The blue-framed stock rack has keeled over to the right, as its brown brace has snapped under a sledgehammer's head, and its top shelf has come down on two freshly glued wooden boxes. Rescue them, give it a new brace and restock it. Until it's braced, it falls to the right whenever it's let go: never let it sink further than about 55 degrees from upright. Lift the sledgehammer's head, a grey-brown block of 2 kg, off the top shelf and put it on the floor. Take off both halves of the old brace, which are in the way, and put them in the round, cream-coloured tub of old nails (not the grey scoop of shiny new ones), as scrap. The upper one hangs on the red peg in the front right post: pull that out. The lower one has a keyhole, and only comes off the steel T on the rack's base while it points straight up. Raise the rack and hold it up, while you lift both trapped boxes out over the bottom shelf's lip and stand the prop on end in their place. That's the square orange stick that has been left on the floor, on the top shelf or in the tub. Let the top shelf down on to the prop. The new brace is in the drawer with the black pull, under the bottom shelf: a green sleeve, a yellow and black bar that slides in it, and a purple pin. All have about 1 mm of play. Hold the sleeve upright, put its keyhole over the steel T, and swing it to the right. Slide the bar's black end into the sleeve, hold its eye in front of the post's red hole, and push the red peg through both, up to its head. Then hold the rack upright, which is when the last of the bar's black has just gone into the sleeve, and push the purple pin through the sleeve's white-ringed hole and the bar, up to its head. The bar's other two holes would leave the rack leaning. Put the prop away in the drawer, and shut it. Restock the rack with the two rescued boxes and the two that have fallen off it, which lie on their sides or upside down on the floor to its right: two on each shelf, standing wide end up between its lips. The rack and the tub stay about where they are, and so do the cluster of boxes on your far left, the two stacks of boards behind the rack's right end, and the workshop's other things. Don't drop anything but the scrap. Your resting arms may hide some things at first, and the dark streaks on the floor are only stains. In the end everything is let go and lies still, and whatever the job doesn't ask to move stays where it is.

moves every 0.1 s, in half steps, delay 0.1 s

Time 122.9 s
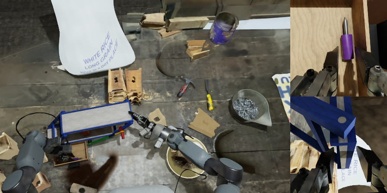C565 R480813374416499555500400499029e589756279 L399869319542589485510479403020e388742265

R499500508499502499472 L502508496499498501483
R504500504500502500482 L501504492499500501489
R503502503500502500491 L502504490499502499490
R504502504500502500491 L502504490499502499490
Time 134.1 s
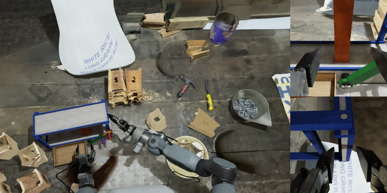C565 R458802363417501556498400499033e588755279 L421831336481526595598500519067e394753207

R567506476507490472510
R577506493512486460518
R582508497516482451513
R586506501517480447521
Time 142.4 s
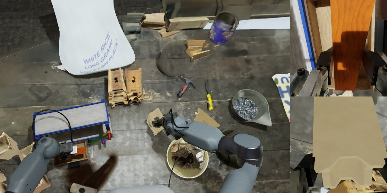C565 R524844374474586543415501447067e602728297 L396852324497600508510508401036e375734241

L483516502478484538490
L484512500484486527490
L489510502490488519490
L489506499494492511490
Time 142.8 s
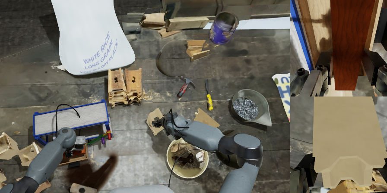C565 R524844374474586543415501447067e602728297 L393854324475597495519499402036e382740253

L497502500
L494498500
L496500498e502506493
L496500498e502506493
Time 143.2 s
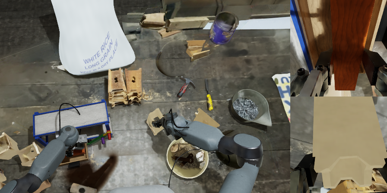C565 R524844374474586543415501447067e602728297 L393854325474596493520499402036e383741255

L500502497
hold
hold
hold
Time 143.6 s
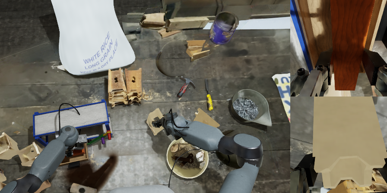C565 R524844374474586543415501447067e602728297 L393854324474596493520498402036e383742255

hold
hold
L499516499
L499532499501500501490
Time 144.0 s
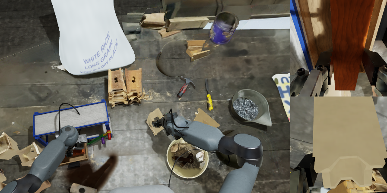C565 R524844374474586543415501447067e602728297 L393856325474596494520499402036e385743255

L497544497
L497546497
L497538497
L497528497e520522496
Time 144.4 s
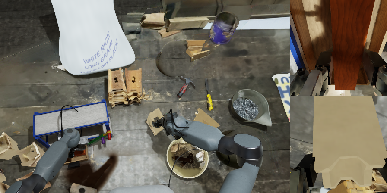C565 R524844374474586543415501447067e602728297 L393864325473596494520499402036e388747255

L496520498e517522493
L500518497
L499510499501500501514
L500504500501500501512
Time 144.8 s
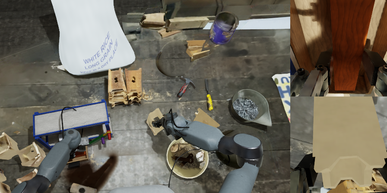C565 R524844374474586543415501447067e602728297 L392867324473596494520499402037e390749255

L500500500500500500510
hold
hold
hold
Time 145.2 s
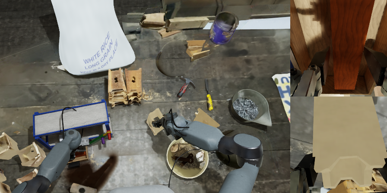C565 R524844374474586543415501447067e602728297 L392867324473596494520499402047e389749254

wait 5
L506478500
L510454502
L515438508
L518436508
L518452500507494496500
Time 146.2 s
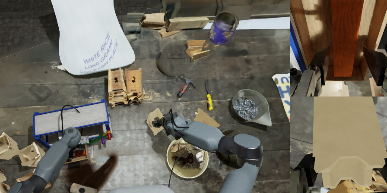C565 R524844374474586543415501447067e602728297 L395855324474596494522500402047e386746251

L515468492513488494500
L513484470521474487492e484506418
L517492459528462480492e515544366
L516498446531456478490
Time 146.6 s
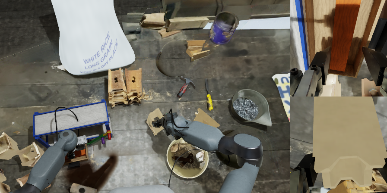C565 R524844374474586543415501447067e602728297 L397852321482598504538511408041e386748238

L518498444533452476494
L510498445533452476492e593552340
L507498451535450477495
L506502452534450478492
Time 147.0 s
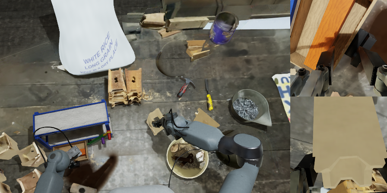C565 R524844374474586543415501447067e602728297 L401852313494597525569522431032e403759208

L503504455534452478494
L501508459534452478489e653520410
L498512459531450478492e652512430
L501516465533450476495
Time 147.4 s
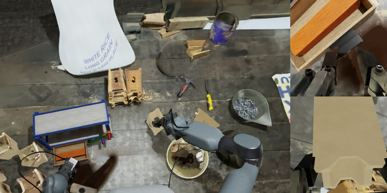C565 R524844374474586543415501447067e602728297 L404853306498586550593520470021e432762187

L495518467532452479500
L498526464531452478500e581484465
L498526467531452478500e558482472
L499530466524462482500
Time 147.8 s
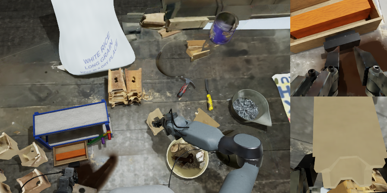C565 R524844374474586543415501447067e602728297 L403855303491573567600509503021e449762182

L503528473518468484500
L495524494510480491500e485496492
L499526508504492496500e469502501
L496518522
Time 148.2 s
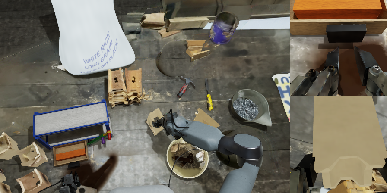C565 R524844374474586543415501447067e602728297 L403860302485567572598501519021e451761180

L498514528
L494508532e451506511
L494504532e440502508
L494504548
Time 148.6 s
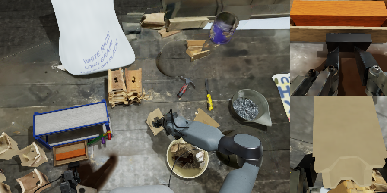C565 R524844374474586543415501447067e602728297 L401862309485568572598501520021e442763185

L492502569
L485496583e446522551
L484496584e437518553
L487498573
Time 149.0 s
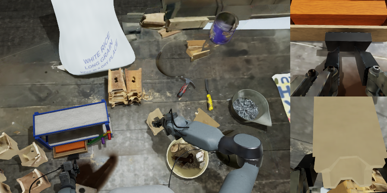C565 R524844374474586543415501447067e602728297 L398862323485567572598500520021e435766192

L492500563
L493500544
L494500529e468500521
L494500521e465496515
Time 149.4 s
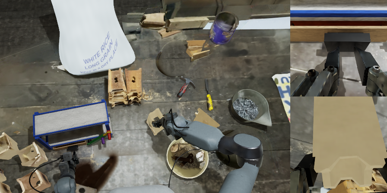C565 R524844374474586543415501447067e602728297 L397862332485567572598500520021e430769200

L496500520
L501500513
L501500507
L501498504
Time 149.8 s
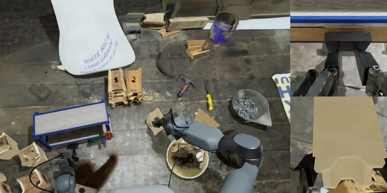C565 R524844374474586543415501447067e602727297 L396862334485568572598500519021e427768201

L501496504
L501496504
L500496503
L500496503
L500496503
L500496503
L500498503
L500498503
L500498503
L500498503
R501480499 L504482486
R500458500 L508466469
R500434506 L519460449499496493507
R493420514 L531466432498496486507
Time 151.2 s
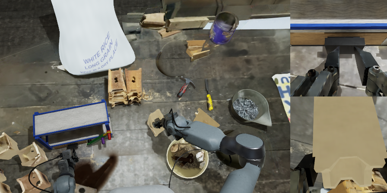C565 R524839372474587542415501447067e605725296 L398855331486567573598498520022e427765194

R489434499499502508490 L551458422500494476514e501454416
R484448488498504513490 L565450413502492469510e501444408
R477462465493508522490 L576444408502494463523
R465468445489512533490e537492467 L579440408502492460518
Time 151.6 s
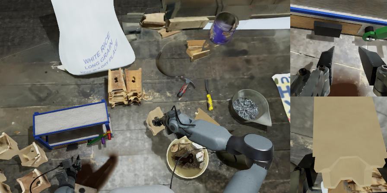C565 R522829369468586540414491450067e610722293 L412843317498566576594476524040e430756179

R455472419485516543490 L575434412502490460528
R451470405480518550490 L577432415504490459520e508418418
R442468402478520554490 L577428424503490458529e492410424
R442466407481520554490 L585430424501492456520
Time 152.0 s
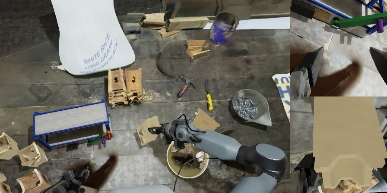C565 R512825350445576534417456466067e618723283 L427827303511560579580448529072e435743163

R442466413481520554490 L589422440504492451523
R443468417478520554490 L584418450505490448514e504420451
R441468427478520554490 L577416464504490451509e487424461
R440470435480520553490 L580422469503492452500
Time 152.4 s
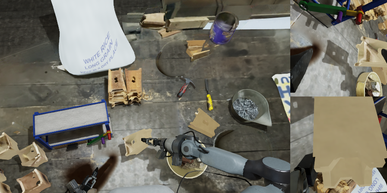C565 R499819333424555534438423487067e622727272 L444808295525548584553421530094e437729153

R438470442480520553490 L566434481503492458500
R435472448478520554490 L553448488501492465500e480458486
R436472458478520554490 L538466488502496475500e452464491
R436474463480520553490e464572460 L532482485500500484500
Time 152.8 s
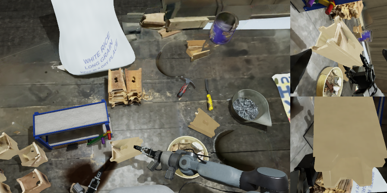C565 R486813321413529539472404508067e619738265 L454794294532537587530409528095e435721150

R435474472480522553490e454578458 L516496488498500491500
R436476476478522551490 L506504492e457484503
R444478482483518544490 L502508490e446484505
R451480487485514537490 L507512486
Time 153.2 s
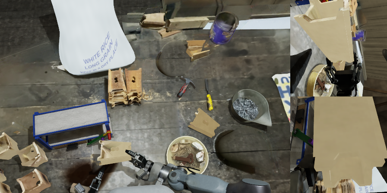C565 R472808315413503550510403524067e610751258 L456792294533536588527408528095e430718150

R468486494490510528490 L504512489
R477488499493508519490 L502510490
R493494507498506510490 L499508493e474490504
R497492505 L500506494e473492505
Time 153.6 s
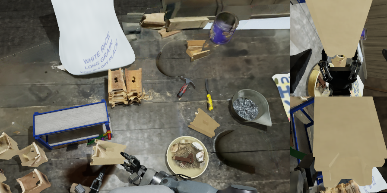C565 R467806313416494554525408529067e603758255 L456793293533537587526408529095e427717150

R502492509 L502504496
R501490507
R501490507
R501490507
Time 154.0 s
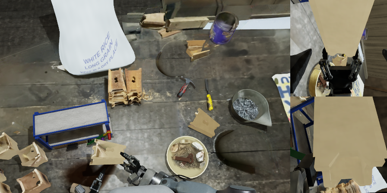C565 R467806313417494555525408528067e602759254 L456794292533537587526408529095e425717151

R500492506
R500494503
R499496501
R500496500
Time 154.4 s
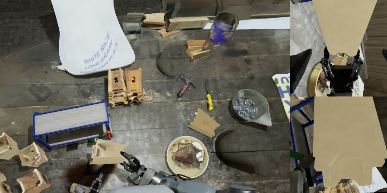C565 R467806314417493555526407528067e602759254 L456794292533537587526408529095e424716151

hold
hold
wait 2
L507508517
L514514533
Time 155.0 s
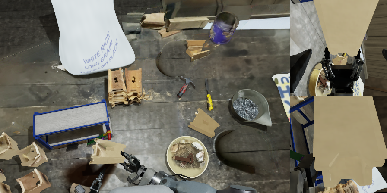C565 R467805314417493555526407528067e602759255 L457795293533538586526408530095e424720152

L520520559
L525528574
L527526572e494584548
L526524565e491570548
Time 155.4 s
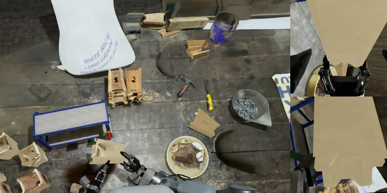C565 R467805314417493555526407528067e602758255 L461800306533537587526408530095e425732158

L519520552
L516514545
L511512533
L511508528
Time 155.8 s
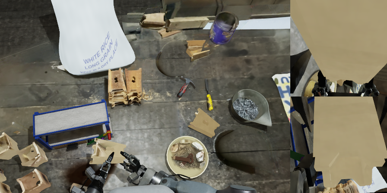C565 R467805314417493555526407528067e602758255 L464804314533537587526408529095e424741165

L506506516500498500460e486512515
L502500506500498500460e484504509
L501500501501502501464
L501500501501502501478
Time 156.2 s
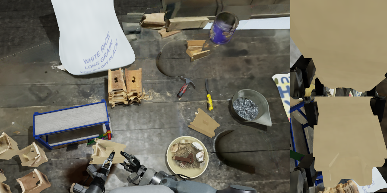C565 R467805314417493555526407528067e602758255 L465804316532537587526408529072e423744167

L501500501500500500478
L501500501500500500478
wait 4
R499502499499500499514
R499500499499500499514
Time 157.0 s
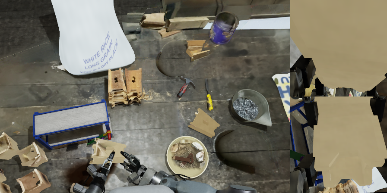C565 R467805314417493555526407528068e602758255 L465805316533537587526408529073e423744167

R500500500500500500512
R504506502 L500494503
R503508500 L500494503
L500496503
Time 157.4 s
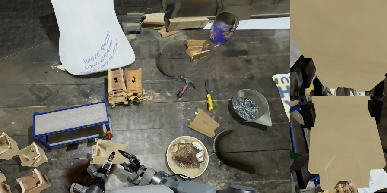C565 R467805314417493555526408528080e603758254 L465805316533537587526408530073e423744167

hold
R521504487
R543504473
R564506457
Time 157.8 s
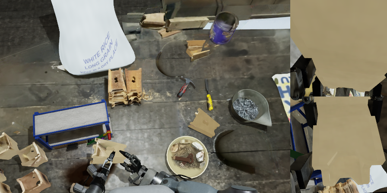C565 R471806312417494555525407528080e605756253 L465805316533537587526408529073e423744167

R570504449
R562506461496500501500
R551506476494500500500 Le484496503
R552504507487506498500 L484486506501500507490e479494503
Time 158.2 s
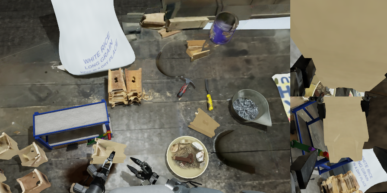C565 R484807305417495555525408529080e614750249 L465804316532537587526408529073e422744168

R561510529480510496500 L472476511500502516490
R579512550472514493500 L443450526503502527490
R598516563467516489500 L424434535503502537490
R606512569465518491507 L408420544506502543490
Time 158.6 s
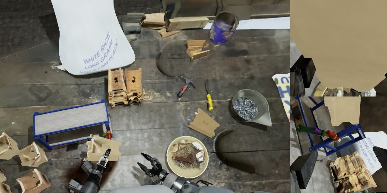C565 R501812314423512563523414545080e622741247 L454797321526542587543414529073e415742169

R605510570465518491507e545434490 L407418545507502544490
R605512567465516491510e540436488 L399422552508502549490
R608512567465518491506 L399428552507502550490
R608514565464518489506 L390438554508502552490e452500540
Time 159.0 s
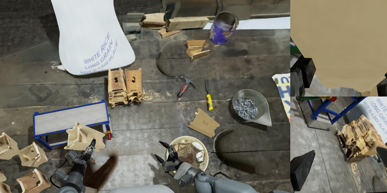C565 R524817328434536566525428565091e631727247 L434784330512546588570433525073e405740175

R609512566464518489500 L389448556507502553490e454500541
R614512565465518488505 L380468555505500554490
R615514564465518488500 L379476556507500556490
R619516563465520488506 L381494552505500554490
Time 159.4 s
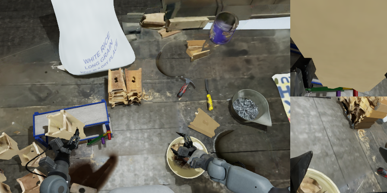C565 R547821340446559560530447579096e635717248 L411776341496543590591465521073e395739184

R624518561465520488500 L388504551505500551490
R627518559462520488500 L404510542505500541490
R631518560464520486500 L421512535502500533490
R632516559464520486500e490518522 L443510523503500524490
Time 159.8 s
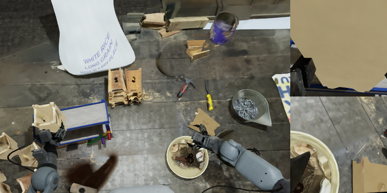C565 R572826350459579546537468587100e635714252 L392777350484537592598494520073e387737191

R631520555462522488500e484530533 L459506517502500517490e492502515
R630518553465522488500 L478504509499500508490e498504507
R629518552465522488500 L490500504
R611516544469518490500 L496498501
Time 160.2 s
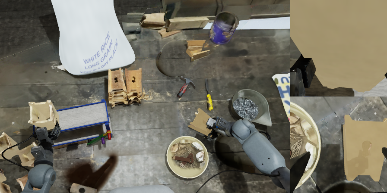C565 R596832359472592526547490588100e632718260 L387778352482535592598501519073e385737194

R597514537476516491500 L496498501
R572510524483512493500 L496496501
R553508517488510495500 L497496503
R526504509493506498500 L499496501
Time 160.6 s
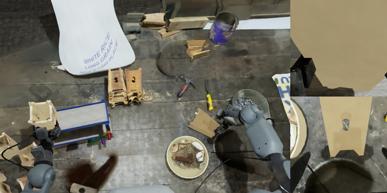C565 R610834364478596515554499584100e627722270 L387778352482535592598501519073e385737194

R510500505
hold
hold
hold
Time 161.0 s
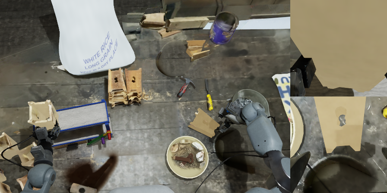C565 R612834365478596515555500584100e626722272 L387778352481535592598501520073e385737195

L498518513
L494534524
L491538524
L493534519
L496530511
